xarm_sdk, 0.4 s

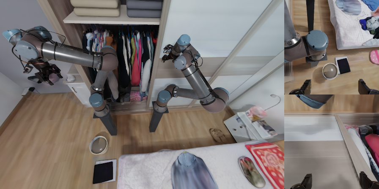R 260 -376 1186, 48 2 -88, -1 100 2, 88. L 8 516 1212, -27 -28 -92, -96 16 23, 88. Camera -560 -10 1753, 60 -10 -79, -10 -99 5
right.set_servo_cartesian([260.1, -375.9, 1186.4, 178.9, 28.8, 180.0])
right.set_gripper_position(850)
left.set_servo_cartesian([8.4, 516.2, 1212.0, 166.0, -18.4, -95.1])
left.set_gripper_position(850)

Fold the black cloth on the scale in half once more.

left.set_servo_cartesian([-126.9, 458.9, 1199.6, 155.9, -36.0, -63.5])
